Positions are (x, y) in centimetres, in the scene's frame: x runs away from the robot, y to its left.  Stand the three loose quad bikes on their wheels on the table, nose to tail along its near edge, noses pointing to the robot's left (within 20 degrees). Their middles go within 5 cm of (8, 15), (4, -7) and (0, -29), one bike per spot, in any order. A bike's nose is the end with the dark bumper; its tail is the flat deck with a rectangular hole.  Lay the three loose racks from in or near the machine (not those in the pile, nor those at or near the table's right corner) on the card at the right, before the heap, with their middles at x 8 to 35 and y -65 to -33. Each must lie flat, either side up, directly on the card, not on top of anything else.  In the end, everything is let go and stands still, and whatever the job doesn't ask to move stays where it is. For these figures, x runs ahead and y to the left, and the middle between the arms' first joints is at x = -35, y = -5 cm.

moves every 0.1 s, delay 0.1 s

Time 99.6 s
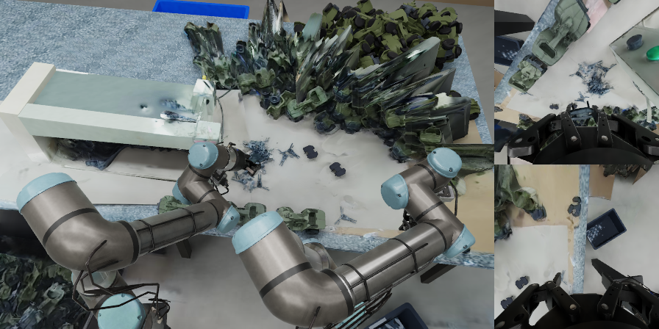C558 R620762368500600499493499400087 L509769425547577543432501573049

L591544535
L600556533
L603565528
L607575524499500501490
L584562517
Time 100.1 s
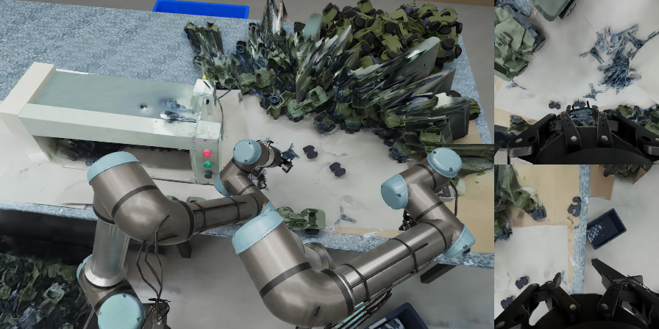C558 R620762368500600499493499400087 L539784437545578543431500573049

L579564513
L569561508
L561556505
L548546503500499501490
L532532501
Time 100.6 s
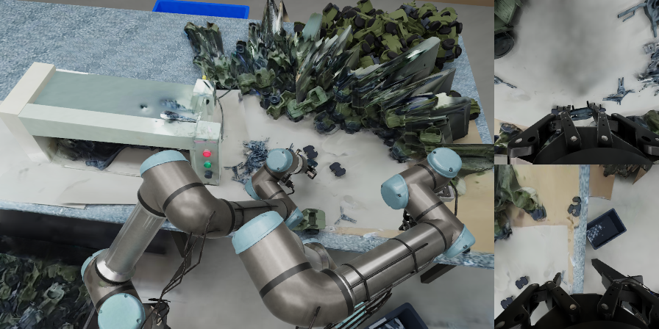C558 R620762368500600499493499400087 L563803441545579542431500573049

L519520501
L510511500
L504506500
L502503500
L501502500
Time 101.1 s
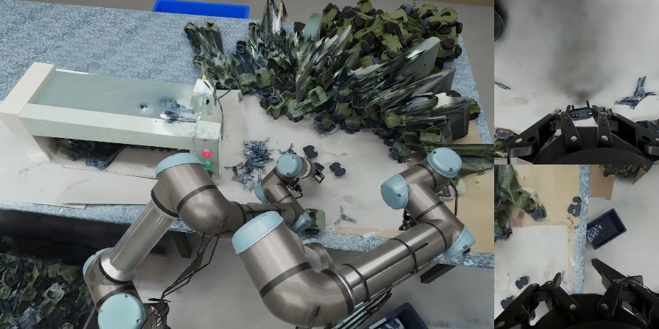C558 R620762368500600499493499400087 L569809441544579543431500572049

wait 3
L500506500
L500510500
L500512500
L500513500
L500511500500500500539
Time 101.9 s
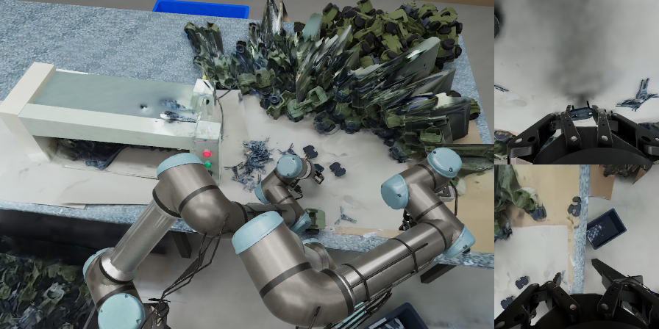C558 R620762368500600499493499400087 L569811441544579543431500572049

L500510500500500500539
L500507500500500500539
L500504500500500499539
L500502500500500499539
L500501500500500499523
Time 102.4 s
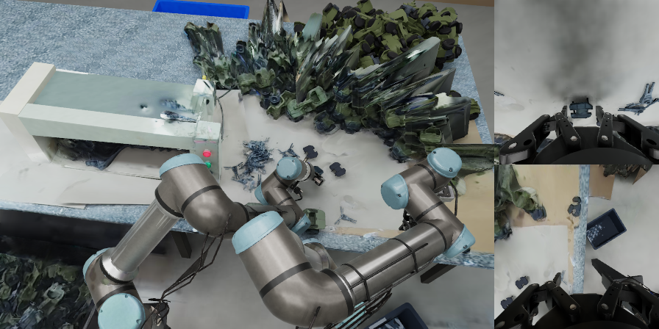C558 R620762368500600499493499400087 L569814441544579543431500572072

L500495500500500500508
L499489500
L498476500
L498463499
L490448495
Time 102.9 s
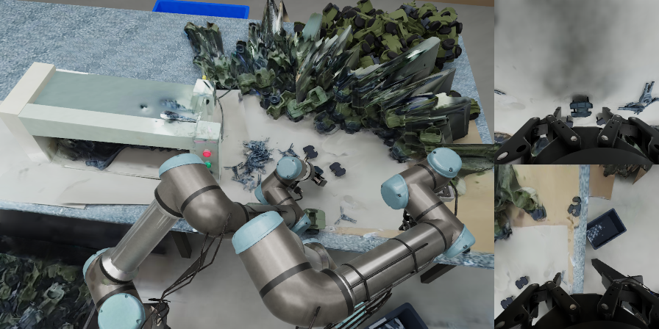C558 R620762368500600499493499400087 L569812441544579543431500572088

L483437491
L474432486
L467429482
L462428480
L458429478
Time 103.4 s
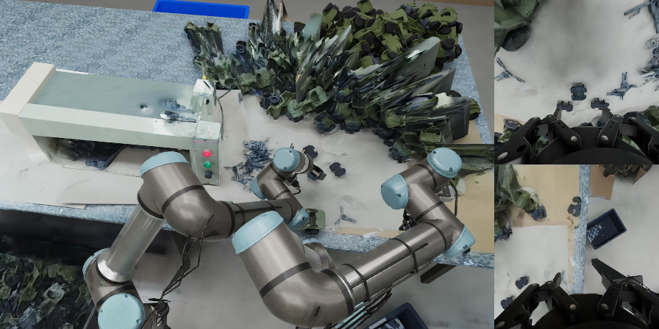C558 R620762368500600499493499400087 L564795438544579543431500572087

L467445483
L476462488
L486478493
L492488497
L495494499
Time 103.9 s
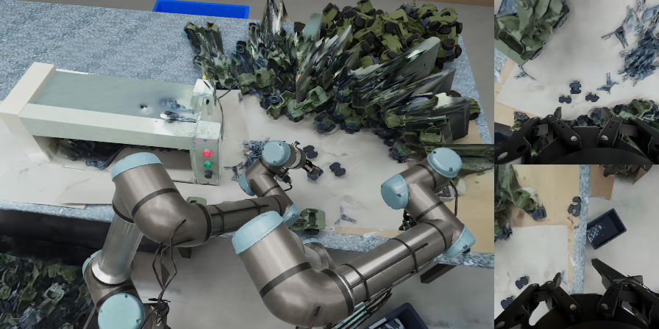C558 R620762368500600499493499400087 L556780433544579543431500572087

L497496499
L498497500
L498497500
L499498500
L499498500
L499498500
L499498500
L499498500
L499498500
L499498500
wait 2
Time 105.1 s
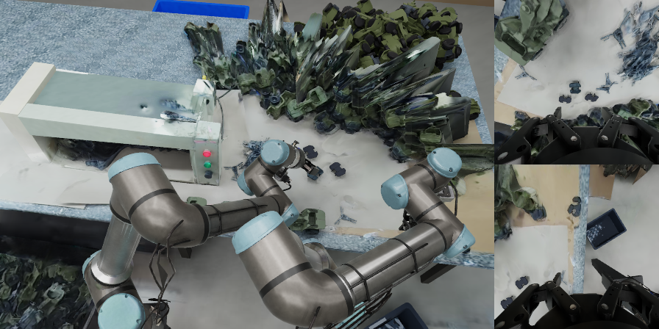C558 R620762368500600499493499400087 L555779433544579543431500572087

hold
hold
hold
hold
hold
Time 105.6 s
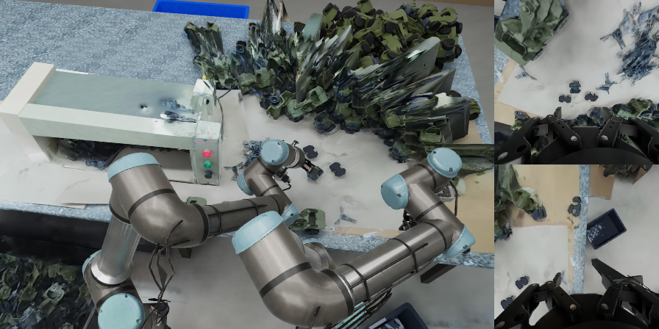C558 R620762368500600499493499400087 L555779433544579543431500572087

hold
hold
hold
hold
hold
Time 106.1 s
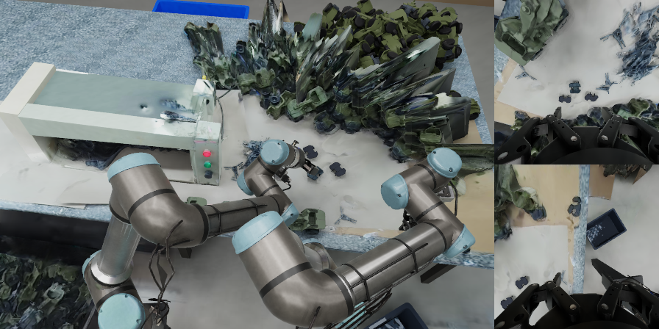C558 R620762368500600499493499400087 L555779433544579543431500572087

hold
hold
hold
hold
hold
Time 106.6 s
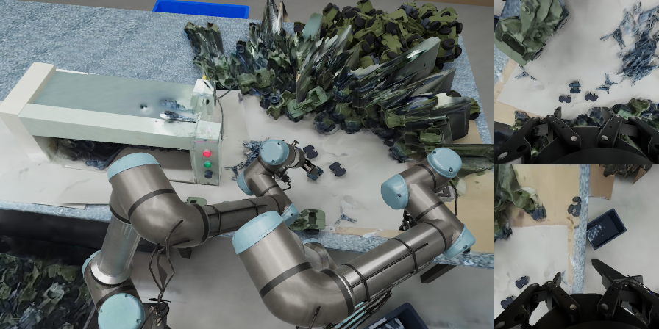C558 R620762368500600499493499400087 L555779433544579543431500572087

done
